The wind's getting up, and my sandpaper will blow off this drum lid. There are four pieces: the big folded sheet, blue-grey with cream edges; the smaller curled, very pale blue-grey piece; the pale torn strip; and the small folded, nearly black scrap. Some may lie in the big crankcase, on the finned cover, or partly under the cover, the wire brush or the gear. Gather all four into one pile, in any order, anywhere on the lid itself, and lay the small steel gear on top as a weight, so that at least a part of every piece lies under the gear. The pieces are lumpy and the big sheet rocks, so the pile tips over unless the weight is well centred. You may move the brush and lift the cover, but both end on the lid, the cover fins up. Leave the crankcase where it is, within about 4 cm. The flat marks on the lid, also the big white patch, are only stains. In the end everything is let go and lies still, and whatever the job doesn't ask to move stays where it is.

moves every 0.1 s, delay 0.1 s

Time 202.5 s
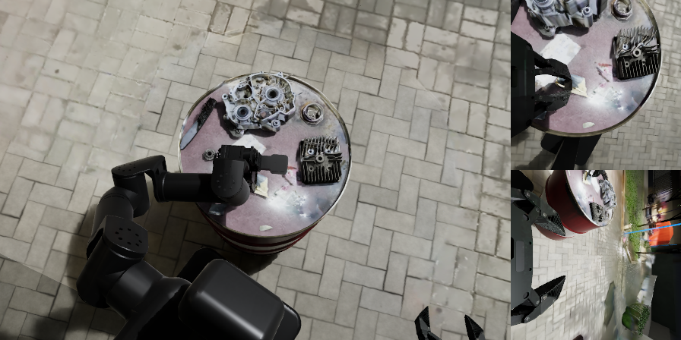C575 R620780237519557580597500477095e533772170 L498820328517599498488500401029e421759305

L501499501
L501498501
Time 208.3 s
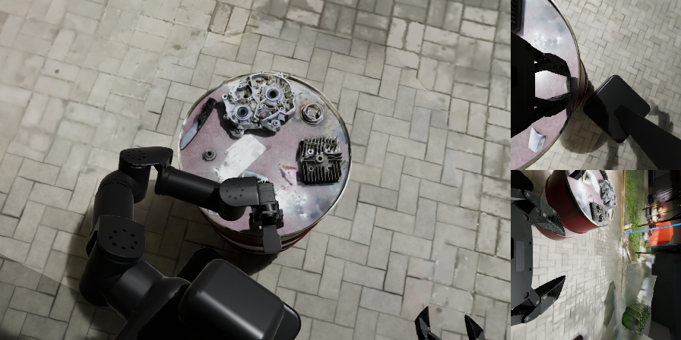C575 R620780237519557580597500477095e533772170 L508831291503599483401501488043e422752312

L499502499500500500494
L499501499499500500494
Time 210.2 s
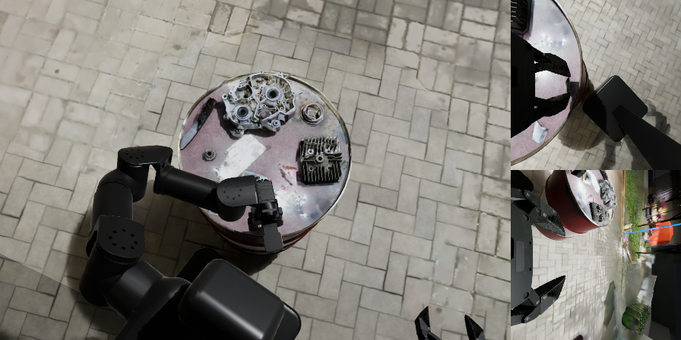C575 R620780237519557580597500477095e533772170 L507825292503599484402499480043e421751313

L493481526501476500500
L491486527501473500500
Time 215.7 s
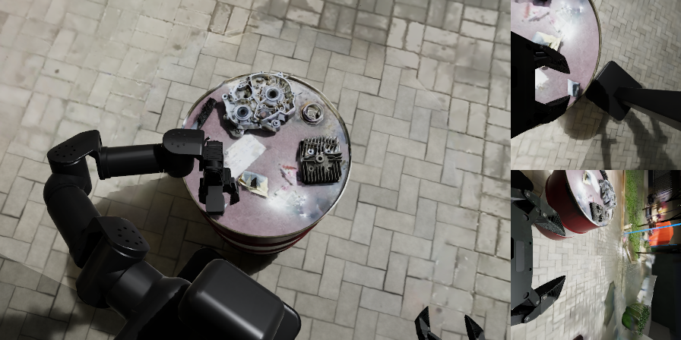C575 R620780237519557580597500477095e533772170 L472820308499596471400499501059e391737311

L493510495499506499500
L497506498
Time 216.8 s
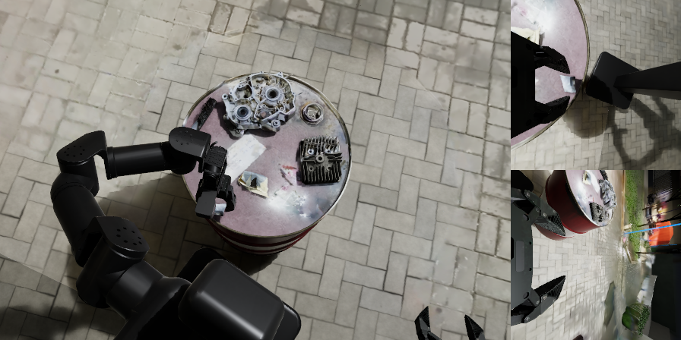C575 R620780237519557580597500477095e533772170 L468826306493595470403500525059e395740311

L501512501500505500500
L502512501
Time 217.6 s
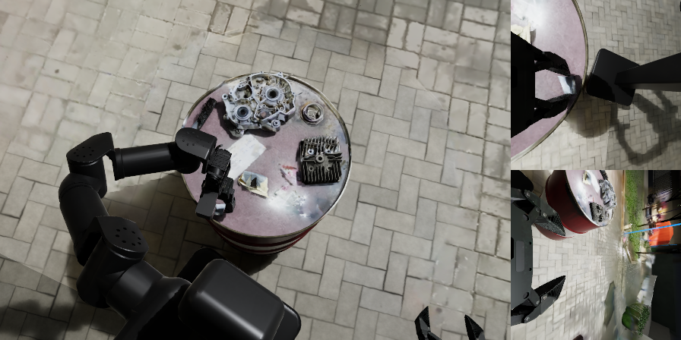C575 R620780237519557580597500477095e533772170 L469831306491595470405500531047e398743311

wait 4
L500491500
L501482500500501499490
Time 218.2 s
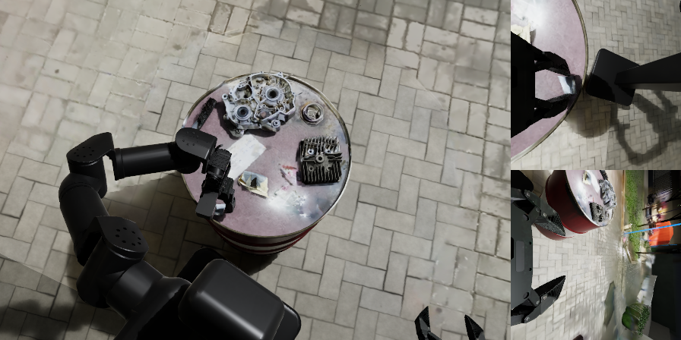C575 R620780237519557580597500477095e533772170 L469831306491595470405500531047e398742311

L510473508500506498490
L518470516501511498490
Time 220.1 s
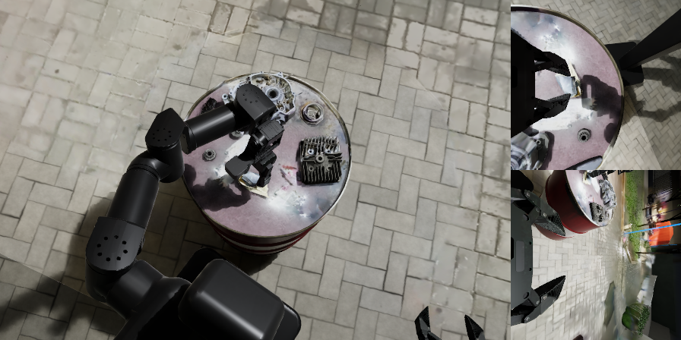C575 R620780237519557580597500477095e533772170 L496822329484596478433506574047e446736321

L502506499500499500514e503497501
L500501502501500501510
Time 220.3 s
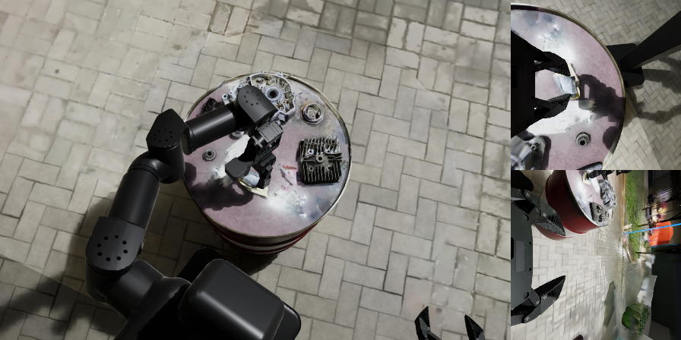C575 R620780237519557580597500477095e533772170 L497824328485596477432507573047e447737321

L500500500500500500508
hold
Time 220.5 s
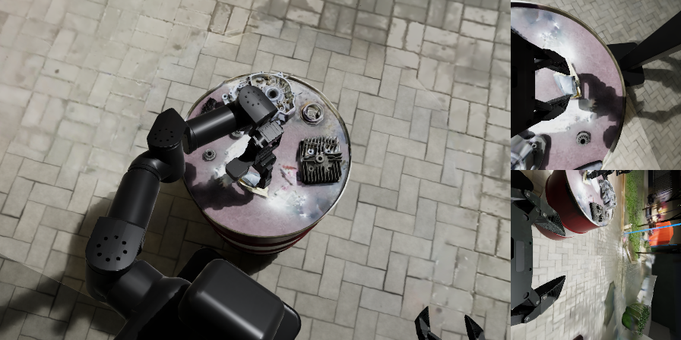C575 R620780237519557580597500477095e533772170 L497824329484596478432506573054e447736321

hold
hold
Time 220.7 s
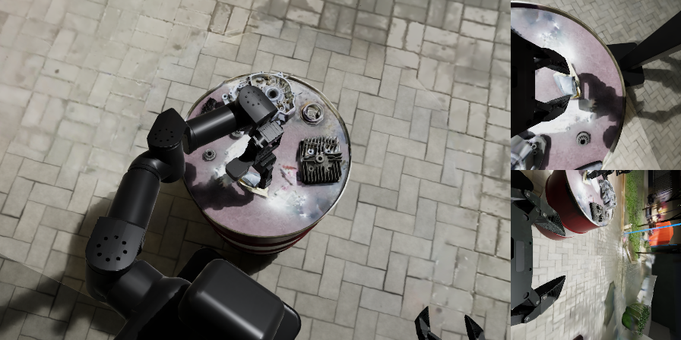C575 R620780237519557580597500477095e533772170 L497824328484596478432506573055e447736321

hold
hold
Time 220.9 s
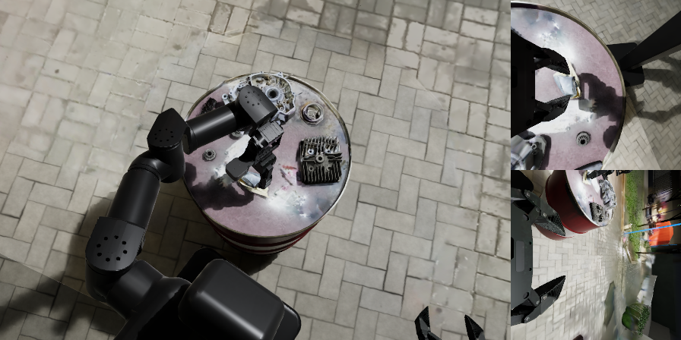C575 R620780237519557580597500477095e533772170 L497824328484596478432506573055e447736321

hold
hold
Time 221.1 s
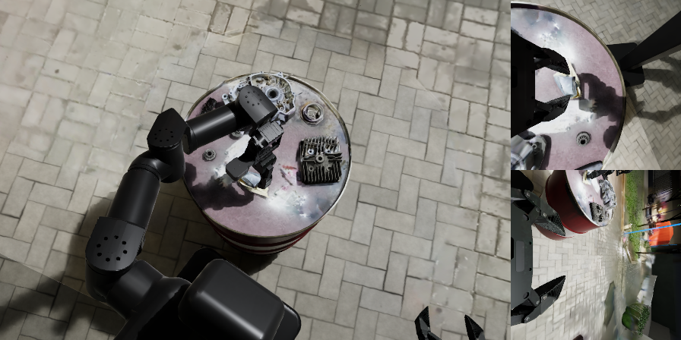C575 R620780237519557580597500477095e533772170 L497824328485596478432506573055e447736321

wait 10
L500492500
L500484500
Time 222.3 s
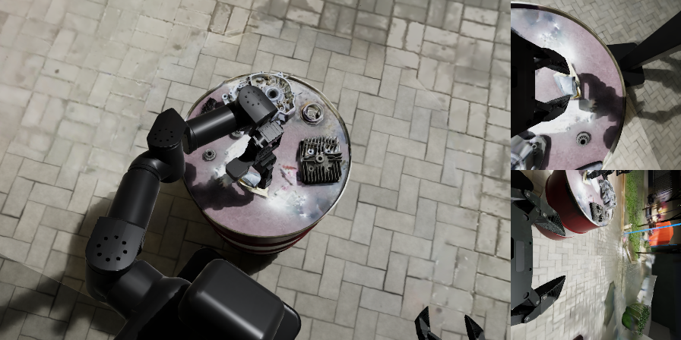C575 R620780237519557580597500477095e533772170 L497823328485596477432507573055e447736321

L490481508503498500500
L480481514505496500500
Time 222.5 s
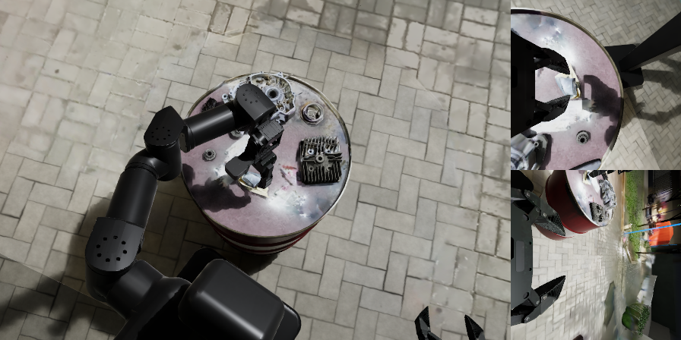C575 R620780237519557580597500477095e533772170 L497820328485596477432507573055e443735323

L467489521507491499500
L463496525508488497500e443491505
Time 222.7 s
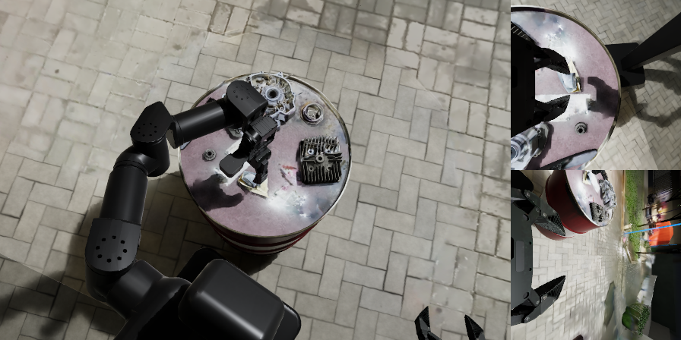C575 R620780237519557580597500477095e533772170 L492817332486597481429504570055e435733324

L458500526509486496500e439491500
L459499525509486496500
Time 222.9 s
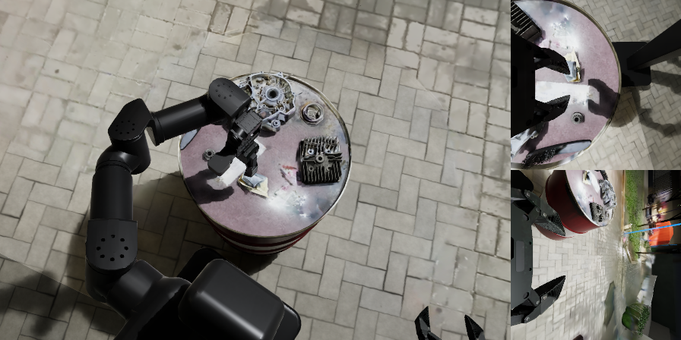C575 R620780237519557580597500477095e533772170 L484816338491599486422502563055e423732325

L460501523508486496500
L461502523508486496500
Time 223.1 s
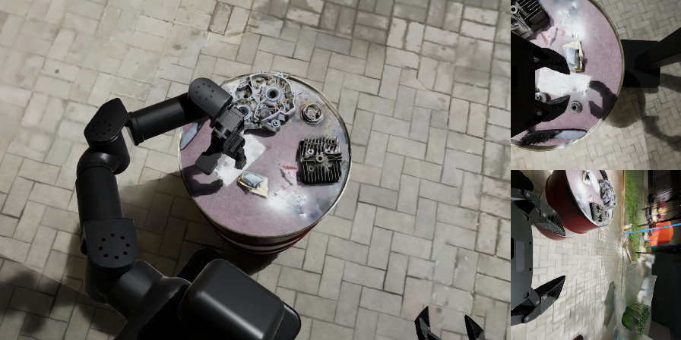C575 R620780237519557580597500477095e533772170 L476816343495600492416500555055e412730324

L465507520506489497500
L470512517504492498500
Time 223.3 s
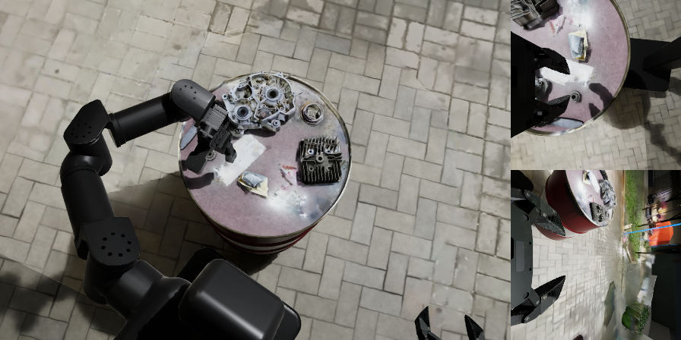C575 R620780237519557580597500477095e533772170 L469817348499600497411500547055e403728322

L481514510502495499500
L489514505501497499500
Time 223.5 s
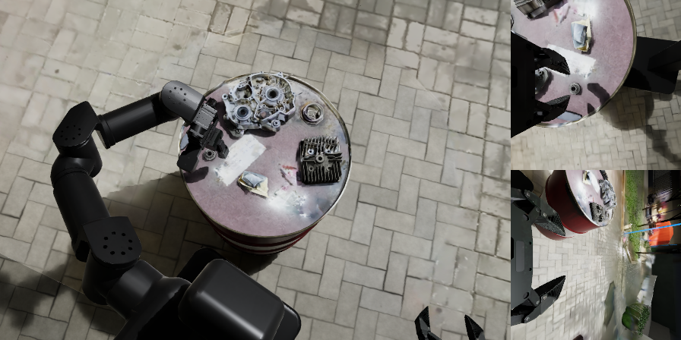C575 R620780237519557580597500477095e533772170 L464819351500600499409500542055e399727321

L496508501
L497503501
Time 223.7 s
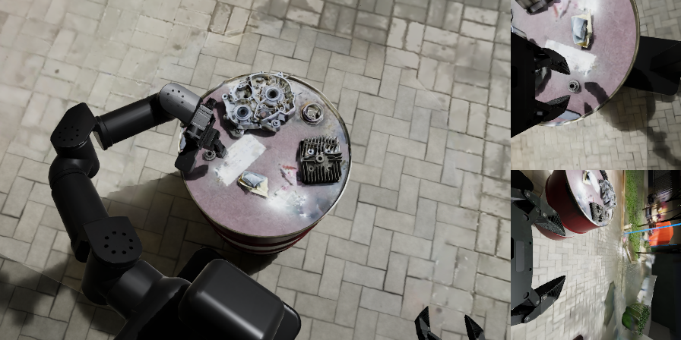C575 R620780237519557580597500477095e533772170 L462822352501600500409501541055e398727320

hold
hold
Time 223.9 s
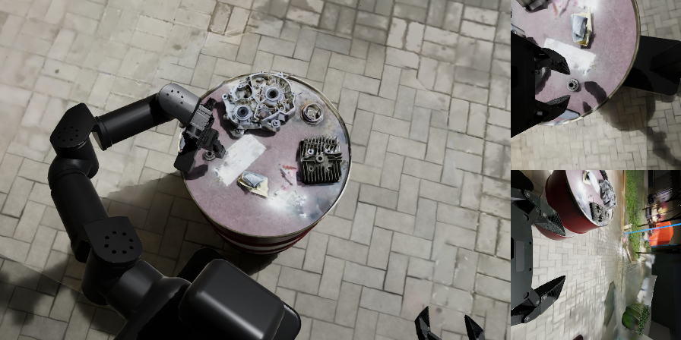C575 R620780237519557580597500477095e533772170 L462822352501600500409501541055e398727320

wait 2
L501506501
L501513502
L500518500
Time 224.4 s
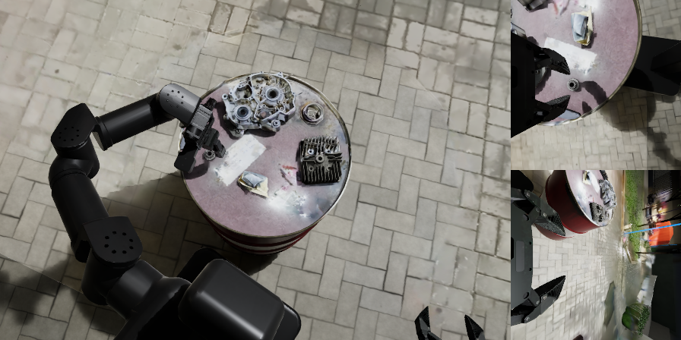C575 R620780237519557580597500477095e533772170 L462823353501600500409501541055e398727320

L499519498
L498516498
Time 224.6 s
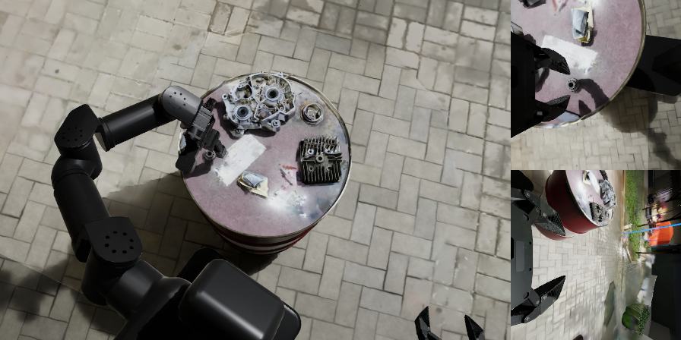C575 R620780237519557580597500477095e533772170 L462828353501600500409501541055e399729320

L498512498
L499506498500500501460
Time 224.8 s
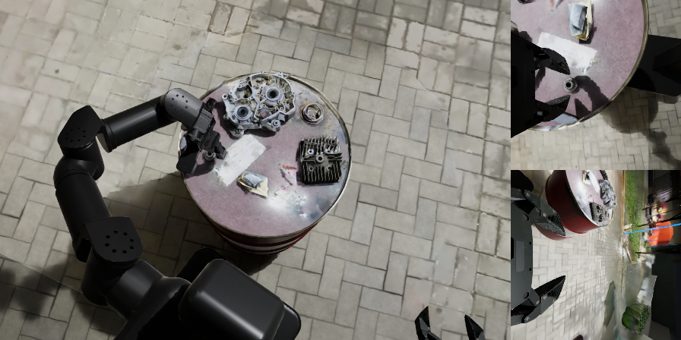C575 R620780237519557580597500477095e533772170 L462829353501600500409501541055e400730320

L499503498500500501460
L499502498499500501460
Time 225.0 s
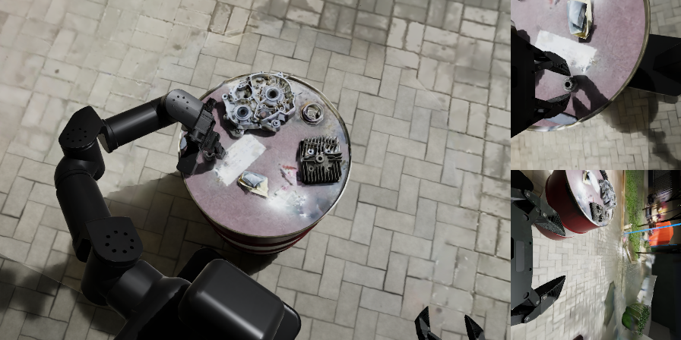C575 R620780237519557580597500477095e533772170 L462830353501600500408501540044e400730320

L499502498499500500461
L499502498500500500461
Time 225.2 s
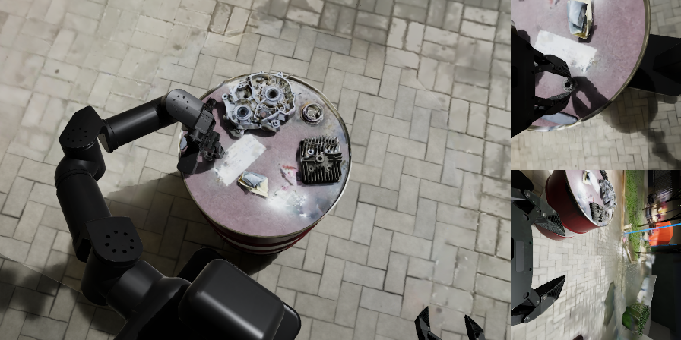C575 R620780237519557580597500477095e533772170 L462830353501600500408501540040e400730320

L499502498500500501461
L499502498
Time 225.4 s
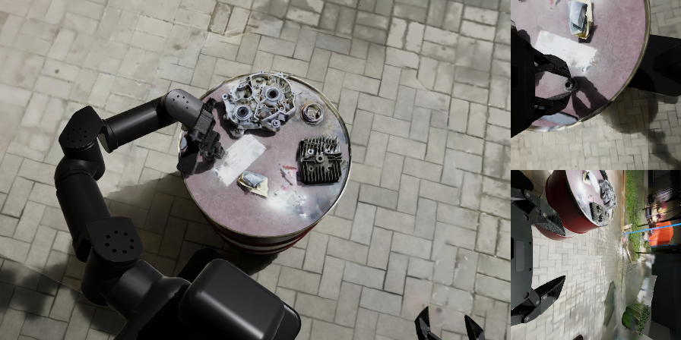C575 R620780237519557580597500477095e533772170 L462830353501600500408501540040e400730320

L499501498
L499501498
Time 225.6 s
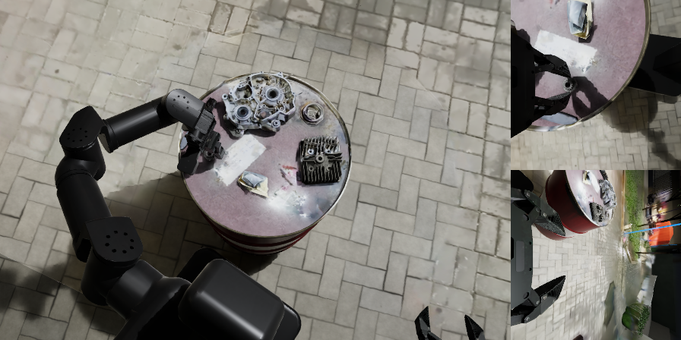C575 R620780237519557580597500477095e533772170 L462830353501600500408500540040e401730320

L499501498
L499501498
L499501498
L499501498
L499501498
L499501498
L499501498
L499501498
L499501499
hold
L500493499
L500484498
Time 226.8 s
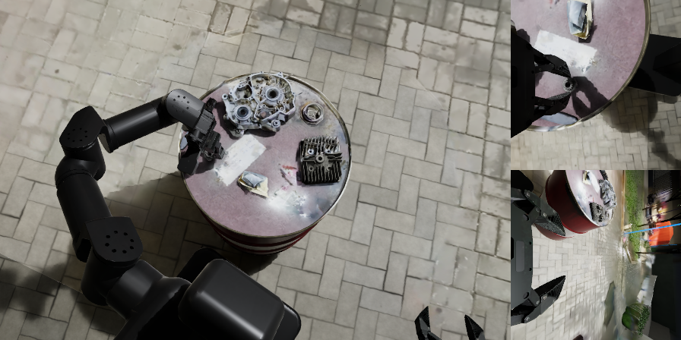C575 R620780237519557580597500477095e533772170 L462830353500600500408500540040e400730320

L511472495499500499490
L523463493
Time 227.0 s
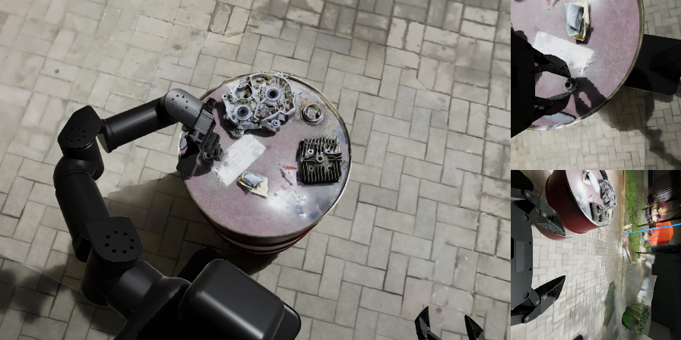C575 R620780237519557580597500477095e533772170 L462827350499600498408500540040e400729320

L541465484498500498490
L551470476497500499490
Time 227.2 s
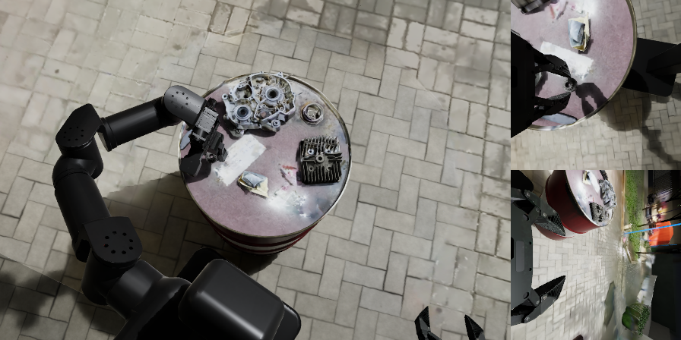C575 R620780237519557580597500477095e533772170 L466821348499600497408500540040e401729321

L558479470496501498490
L557486468496501498490
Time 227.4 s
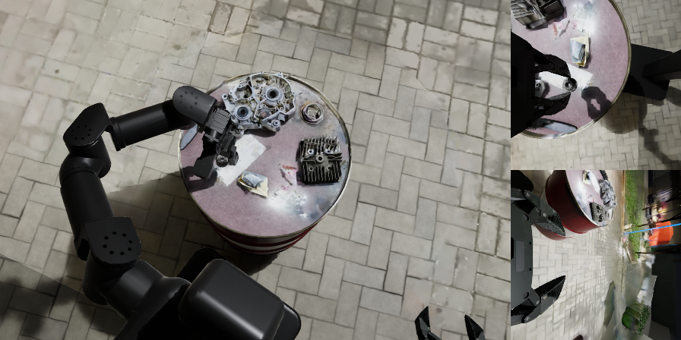C575 R620780237519557580597500477095e533772170 L479815340499600493408502540040e407731322

L550493472497500499490e531519500
L544496476e530517499
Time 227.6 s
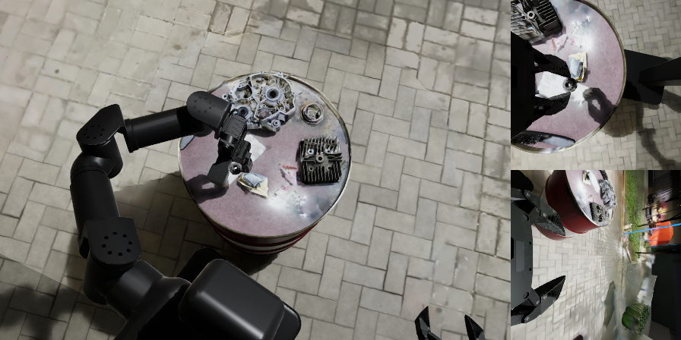C575 R620780237519557580597500477095e533772170 L487814335499600491408503540040e411733322

L530502484498500499490
L519506492
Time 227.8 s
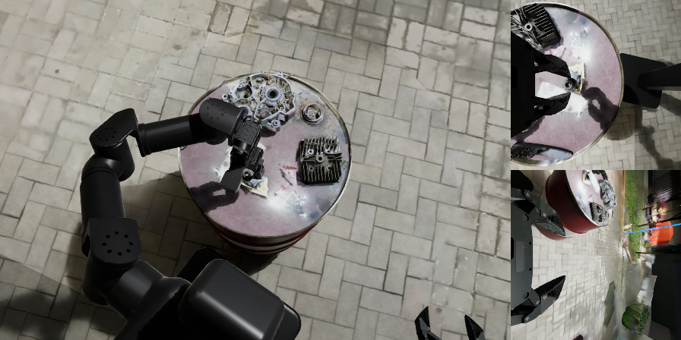C575 R620780237519557580597500477095e533772170 L494815330499599489408504540040e416736322

L508504500
L505499502
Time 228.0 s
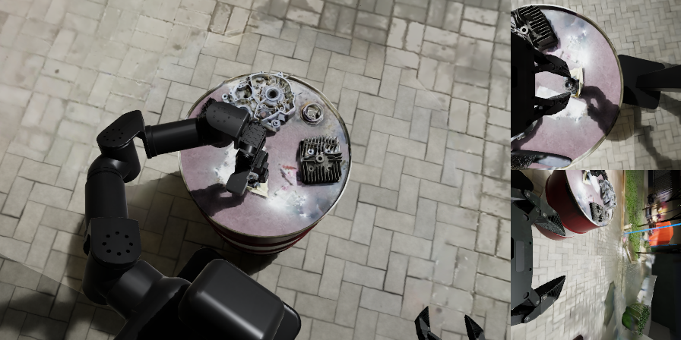C575 R620780237519557580597500477095e533772170 L497816328499599488409504541040e419738322

L502497503
L502497503
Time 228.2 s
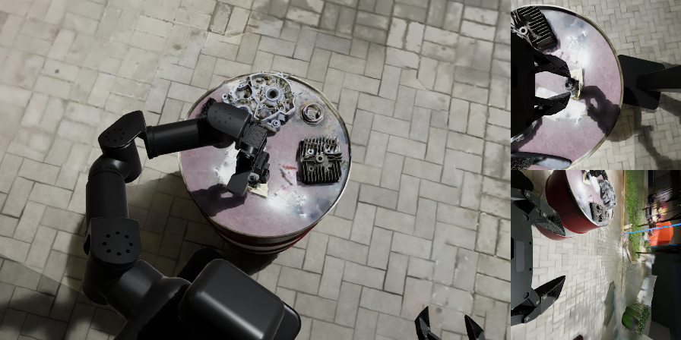C575 R620780237519557580597500477095e533772170 L497817328499599488409504540040e420738322

L502497503
L502497503
L502497503
L502497503
L501498502
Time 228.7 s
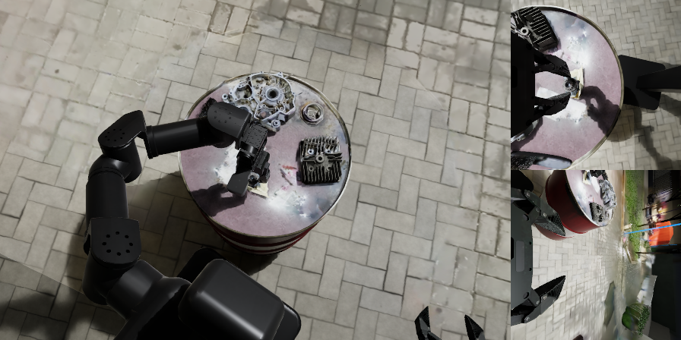C575 R620780237519557580597500477095e533772170 L498816329499599489409504540040e420738322

hold
hold
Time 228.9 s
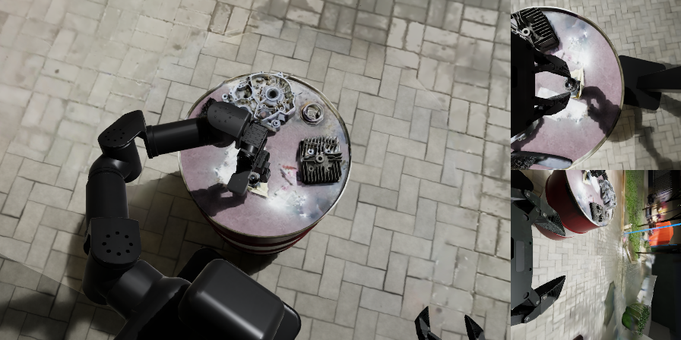C575 R620780237519557580597500477095e533772170 L498816329499599489409504540040e420738322

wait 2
L500506500
L499512500
L498514498
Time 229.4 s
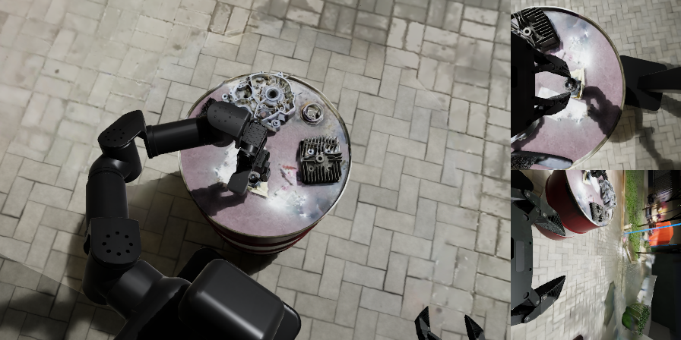C575 R620780237519557580597500477095e533772170 L498817330500599489408504540040e420738322

L498513497
L499509497500500500514
